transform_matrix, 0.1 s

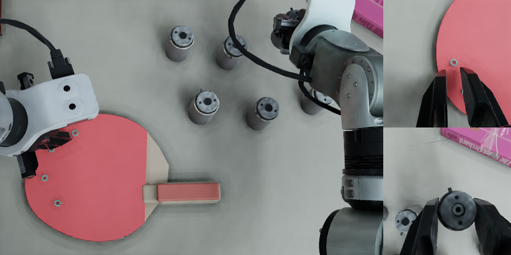R 434 -251 91, 63 -4 -78, -10 -100 -2, 32. L 321 21 32, 12 -48 -87, -97 -25 0, 13. Camera 147 -3 733, 24 -17 -96, -6 -98 16
right matrix: 0.774 -0.095 0.626 0.434 -0.090 -0.995 -0.040 -0.251 0.627 -0.025 -0.779 0.091; gripper: 0.032
left matrix: 0.217 -0.969 0.122 0.321 -0.839 -0.249 -0.484 0.021 0.499 0.003 -0.867 0.032; gripper: 0.013

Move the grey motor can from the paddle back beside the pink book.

right matrix: 0.768 -0.096 0.634 0.439 -0.078 -0.995 -0.057 -0.260 0.636 -0.006 -0.772 0.074; gripper: 0.028
left matrix: 0.217 -0.969 0.121 0.321 -0.839 -0.249 -0.484 0.021 0.499 0.004 -0.866 0.032
